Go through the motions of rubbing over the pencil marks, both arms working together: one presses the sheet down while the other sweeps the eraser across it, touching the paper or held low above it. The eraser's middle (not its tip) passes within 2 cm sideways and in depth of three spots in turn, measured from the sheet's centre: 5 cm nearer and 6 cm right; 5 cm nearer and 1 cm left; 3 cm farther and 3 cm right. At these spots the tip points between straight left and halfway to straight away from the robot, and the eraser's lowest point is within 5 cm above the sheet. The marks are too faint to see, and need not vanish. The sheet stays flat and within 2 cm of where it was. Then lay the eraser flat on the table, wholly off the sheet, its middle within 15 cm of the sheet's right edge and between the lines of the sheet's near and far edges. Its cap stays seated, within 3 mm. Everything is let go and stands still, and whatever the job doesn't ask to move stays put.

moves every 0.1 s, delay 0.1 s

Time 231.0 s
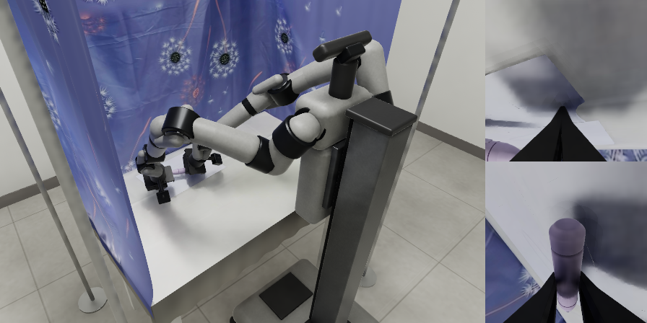C537 R443716525452578540525555421020e532623508 L423722503494593536405506468000e461615442

R491501527507493503490 L501504499
R494502526506494503490 L501504499
R496502528506494503490 L501504499
R498502529506493503490 L500504499
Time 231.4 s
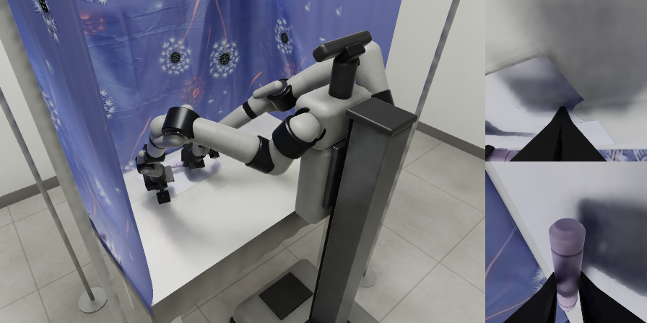C537 R440716536445571544529565430020e532626507 L423722503494593536405506468000e461615442

R502502529505494503490 L501504499
R508502530504497502490 L501504499
R513500526 L501504499
R514496521 L500504499
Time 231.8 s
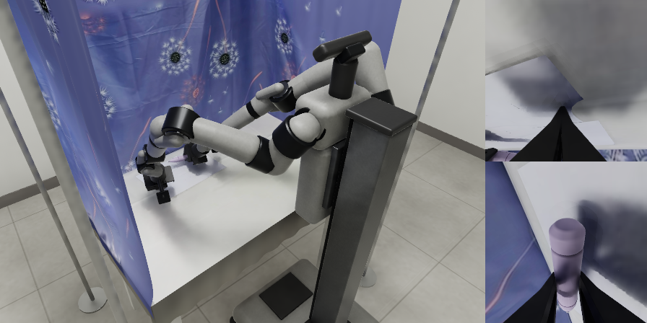C537 R441716547440566544531571436020e534628510 L423722503494593536405506468000e461615442

R517494518495505497490 L499498501
R520494519491510494490 L497492503
R522493516488513493490 L497482503
R523494514487513494490 L498473502
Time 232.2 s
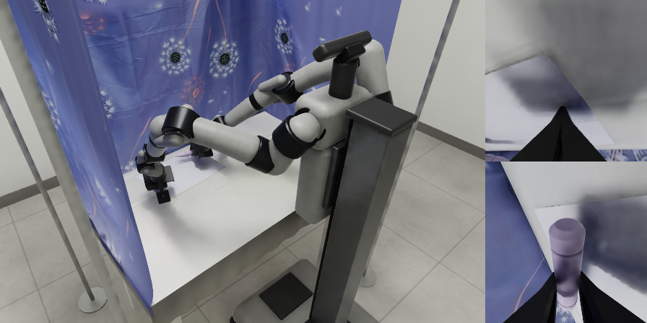C537 R448715554447572544528565429020e536624515 L423722503495594535405506468000e461614442

R522495511487513494490 L498463499
R522494513488513495490 L495457497
R513495507492508497490 L494469499
R514496508491508497490 L495472498501500502540
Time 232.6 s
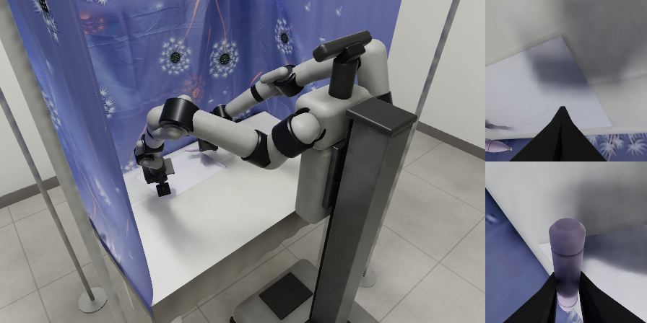C537 R456714558460582541519551416020e538619519 L425711501496594535406507468000e461606437

R519497507487512497490 L499470491501500501540
R522494511486514498490 L501470486501499501540
R525494516487514497490 L497466492502500502540
R523497511486514498490 L497473496502500502540e504494477
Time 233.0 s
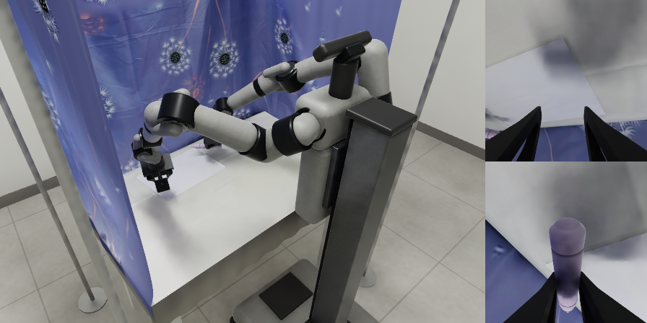C537 R464713561469589533506536407020e539617522 L426702496496594534406507468049e462600431

R521498508485514499490 L497482498501500501534e502501479
R521499509485514500490 L497490501502500501517
R523500512486514501490 L498494502501500501506
R521505511486514502490e513503516 L497496503
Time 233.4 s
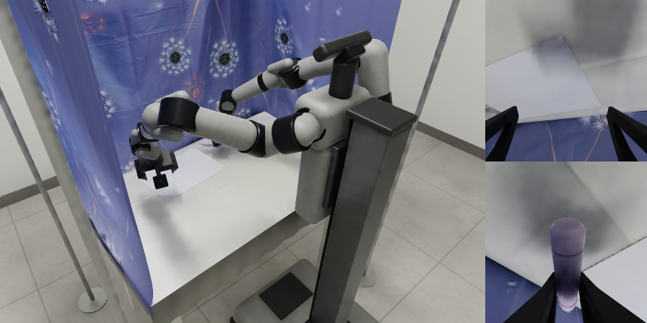C537 R472713564475595520488518402020e542616526 L426698494496594534406507468089e463599425

R519508508487513502490 L496495503
R513508503491508501490 L496495502e500505494
R509510499494504500490 L496495502e500506493
R503509500496503501490 L497497503
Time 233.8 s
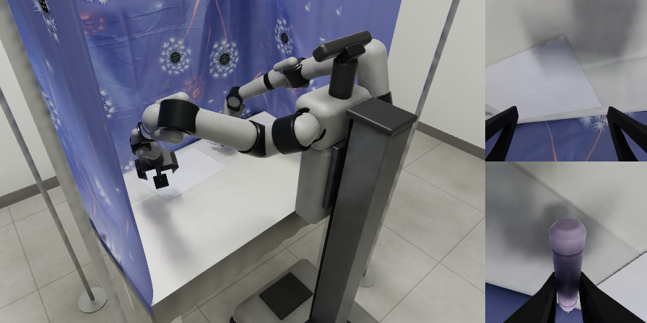C537 R479716568476596511474505404020e546618530 L426697494496594534406507468089e463599424

R501509498497502501490 L497499500
R501508496497501501490 L498499500
R499505497497500502490
R498501499
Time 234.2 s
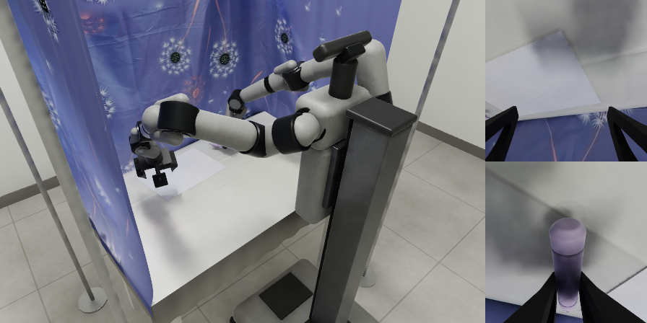C537 R481719568477597509471502404020e546620530 L425696494495594535406507468089e463600423

R498502498e504503505 Le500508493
R498503497e503504505 Le500508493
R501506499
R503507501 L501503498
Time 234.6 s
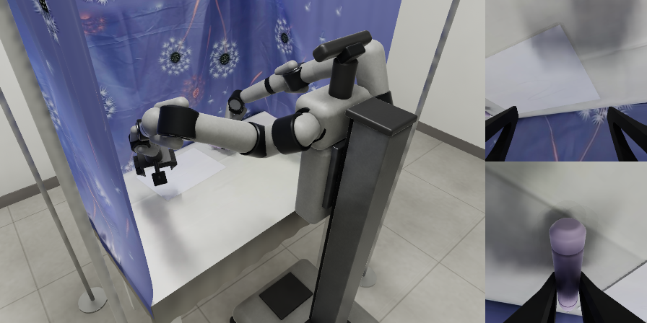C537 R479720568474596508472500404020e546622530 L425695495494593536405506468089e463601422

R501504500
R497500496
R496498495
R497499496
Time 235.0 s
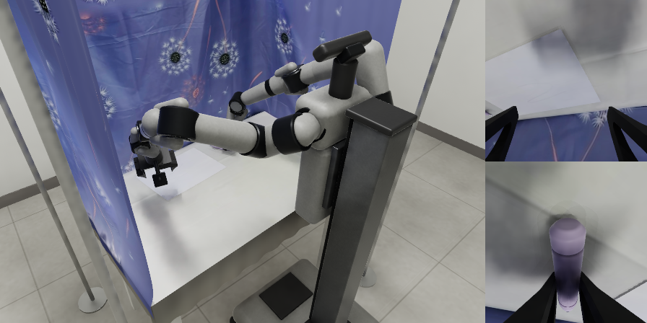C537 R481722569476597509471502404020e546623530 L425696494495593535406507468089e463602422

R498499498
R498499498
R498499498
hold
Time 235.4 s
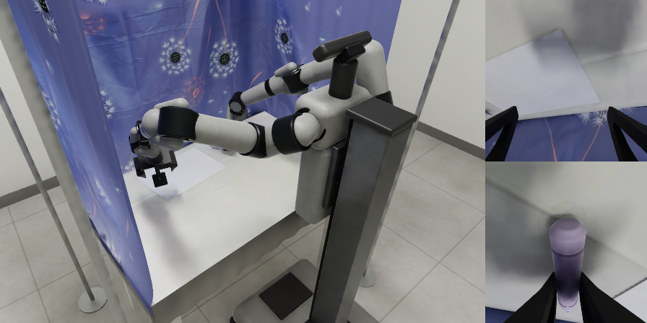C537 R481722568476597509471501404020e546623530 L425696494494593535406506468089e463602421

hold
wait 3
R500499500500500500523
R500500500500500500523
R500500500500500499521
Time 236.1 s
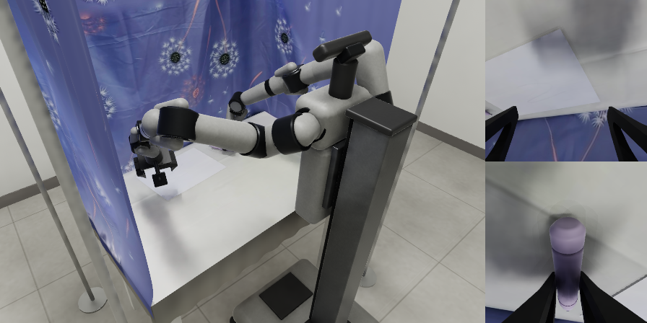C537 R481722568475597508472501404030e545623530 L425696495494593535405506468089e463602421

hold
hold
R502502499
R502501500
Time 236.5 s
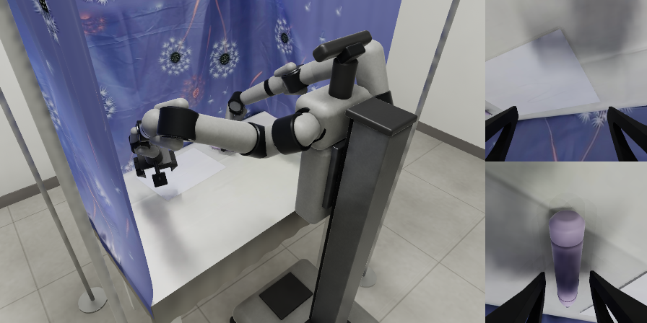C537 R480721568475596508471501404042e545622529 L425696495494593535405506468089e463602421

R502491500
R501481500
R500462505502500500540
R501450510503501500540
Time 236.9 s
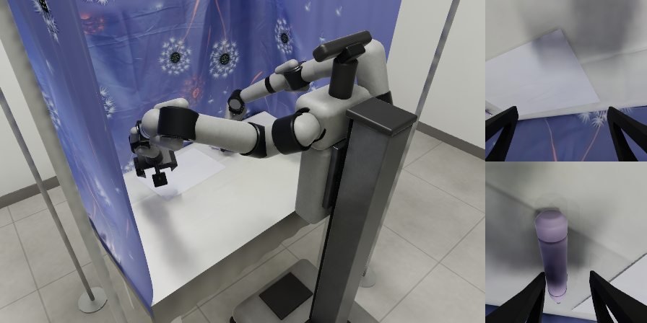C537 R480717565475597505472498404049e547619531 L425696495494593535405506468089e463602421

R502445510503501500535
R502445509503501500515
R502467508502500500506
R501487507
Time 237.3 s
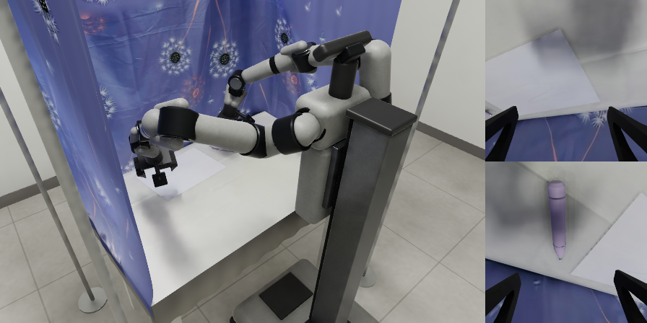C537 R479698566475596507471499404090e553606535 L425696495494593535405506468089e463602421

R502500503
R502501501
R502501501
R502501502
R501500502
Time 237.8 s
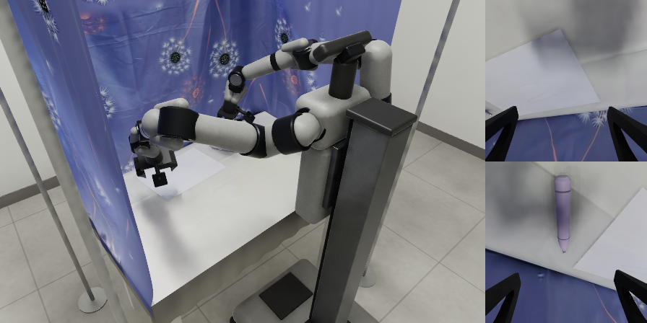C537 R480696568475596508471500404090e553604535 L425696495494593535405506468089e463602421

hold
hold
hold
hold
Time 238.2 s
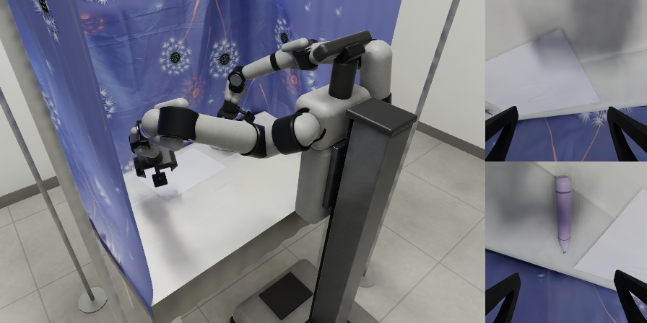C537 R480696568475596508471500404090e553604535 L425696495494593535405506468089e463602421

hold
hold
hold
hold
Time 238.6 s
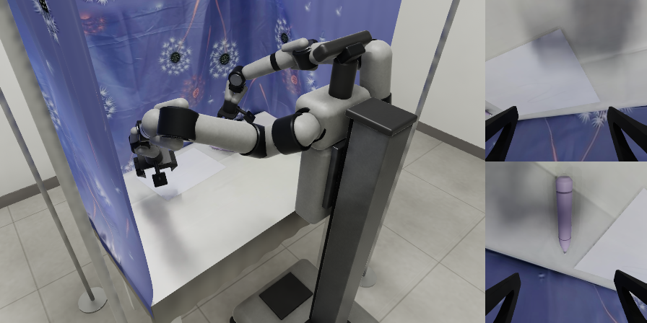C537 R480696568475596508471500404090e553604535 L425696495494593535405506468089e463602421

hold
hold
hold
hold
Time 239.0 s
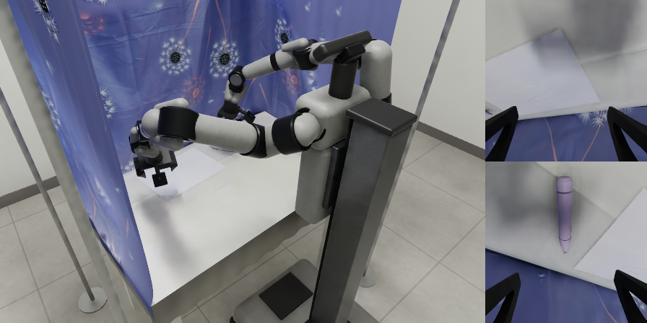C537 R480696568475596508471500404090e553604535 L425696495494593535405506468089e463602421

done
